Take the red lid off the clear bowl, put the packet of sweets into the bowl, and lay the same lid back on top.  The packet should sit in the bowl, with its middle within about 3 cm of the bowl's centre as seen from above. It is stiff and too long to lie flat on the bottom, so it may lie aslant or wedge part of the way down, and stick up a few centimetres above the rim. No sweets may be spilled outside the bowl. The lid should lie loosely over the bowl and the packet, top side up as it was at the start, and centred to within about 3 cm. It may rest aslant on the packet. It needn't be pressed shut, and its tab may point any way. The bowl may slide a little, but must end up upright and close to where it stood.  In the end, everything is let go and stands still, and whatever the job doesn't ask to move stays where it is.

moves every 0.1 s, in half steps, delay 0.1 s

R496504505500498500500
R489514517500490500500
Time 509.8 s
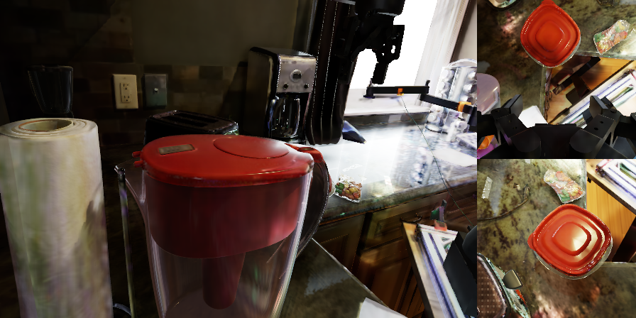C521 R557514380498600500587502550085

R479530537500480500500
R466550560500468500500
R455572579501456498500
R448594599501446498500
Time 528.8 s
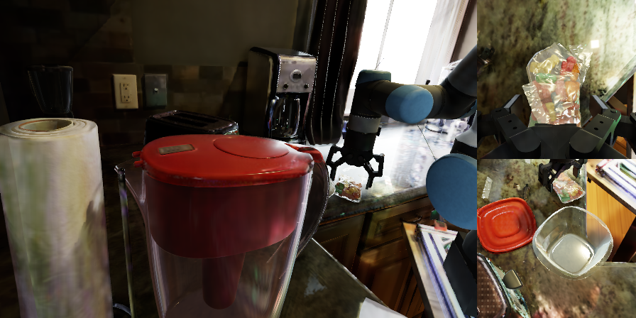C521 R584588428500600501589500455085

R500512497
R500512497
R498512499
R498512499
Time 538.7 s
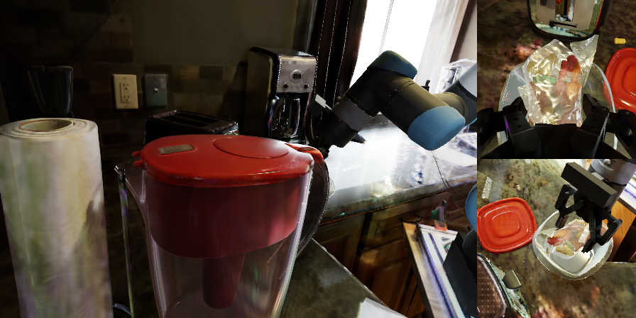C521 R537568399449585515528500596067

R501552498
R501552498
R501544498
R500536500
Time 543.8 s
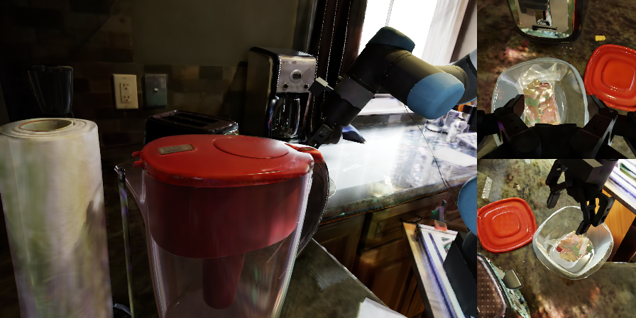C521 R541560409457589514536502593080

R527560718472544452500
R539574722471546449500
R548586729469546445500
R554590713472544448500
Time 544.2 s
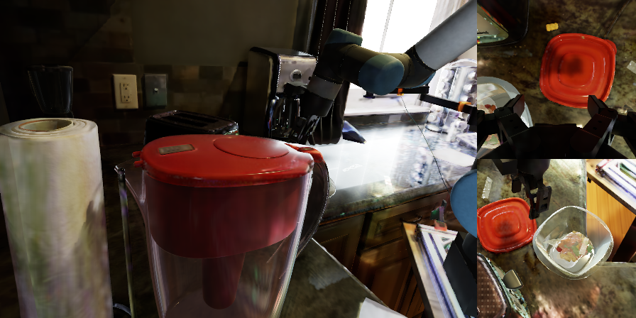C521 R543566436478597509554504584080

R548578668478534457500
R537556611485522470500
R525538565491514483500
R515522532495508491500
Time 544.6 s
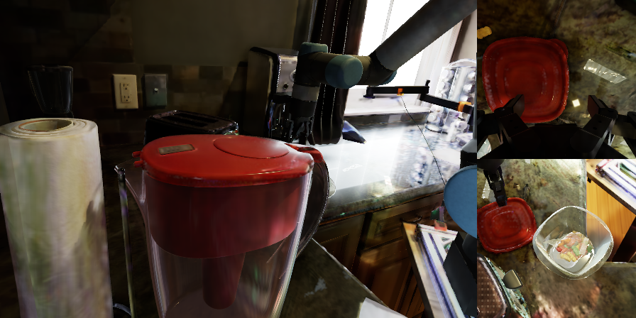C521 R548575457497600502566501575080

R509514515497504495500
R506510505
R504508501
R506506499
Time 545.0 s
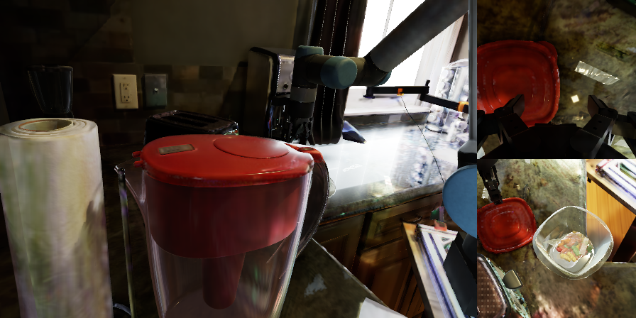C521 R549576460500600501568500573080

R503504500
hold
hold
hold
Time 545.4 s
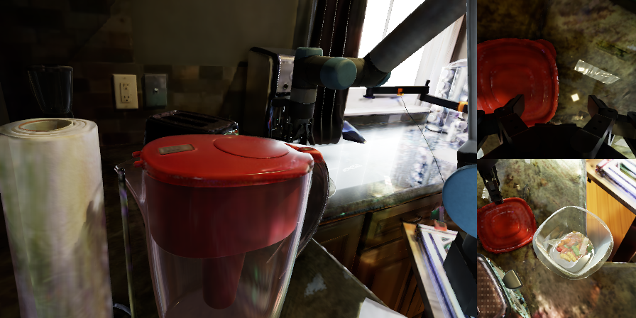C521 R550577460500600500568500573080

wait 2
R498510499504500498460
R497522500508500496460
R497534500512502494460
R497536500512502494490
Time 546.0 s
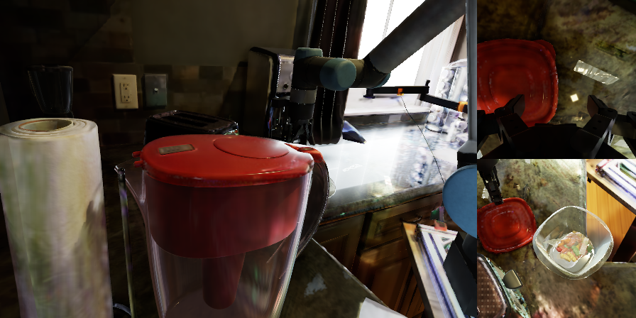C521 R550578461501600501568498573072

R498542499511502496462
R498544499508500496477
R498542499504500498488
R500536497503500500488
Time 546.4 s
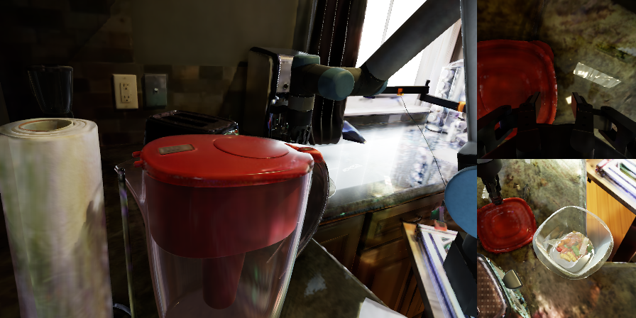C521 R550582461503600506569494573034

R500528497
R500520497
R500514497
R500510497500500500472
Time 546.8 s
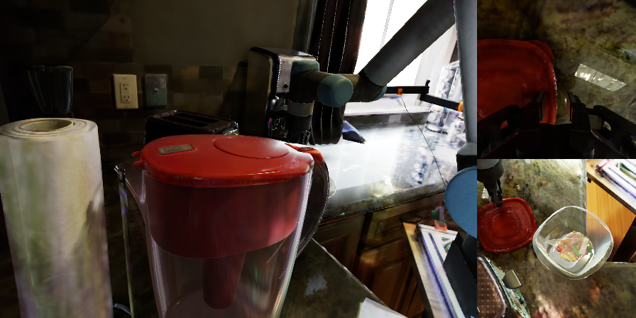C521 R549586461503600507569493572028

R501506496500500500472
R501504496500500500472
R501504496
R500502497500500500487
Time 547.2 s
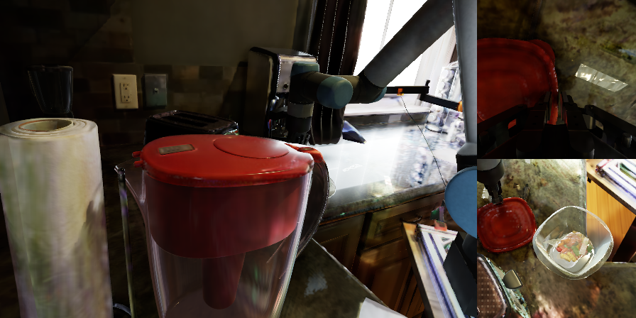C521 R550586461503600507569493572011

R500500497500500500490
R500488497498500499490
R500476500498500499490
R500464500
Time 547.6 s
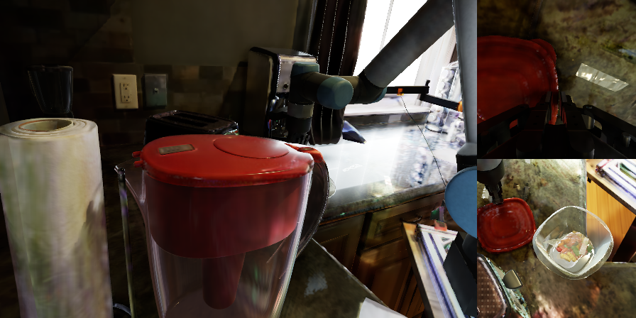C521 R550586461503600507569493572010

R499458502
R499450504
R499446504499500502490
R498444506
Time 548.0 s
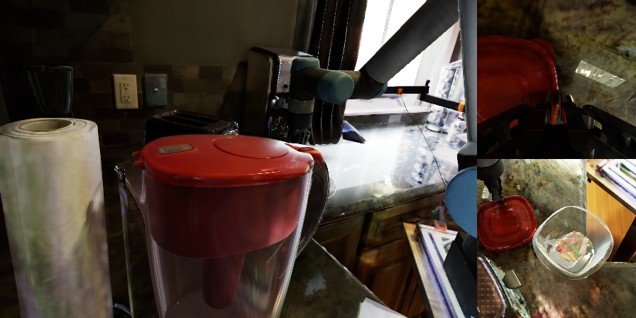C521 R550583460504600506569493572010

R498442506498500503490
R498444506
R498442506498500503490
R498442506
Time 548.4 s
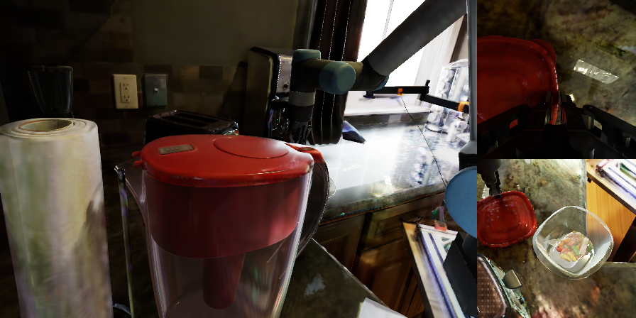C521 R550578460503600504569495573010

R498440506496500505490
R499438507
R499442507
R499442507498500503490
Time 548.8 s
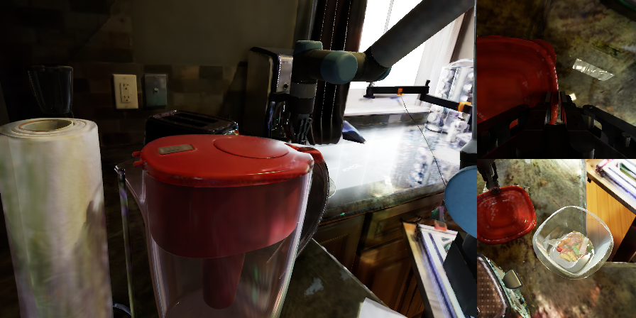C521 R550572460502600503569497573010

R499442507
R499440507498500503490
R501438506498500503490
R499446504
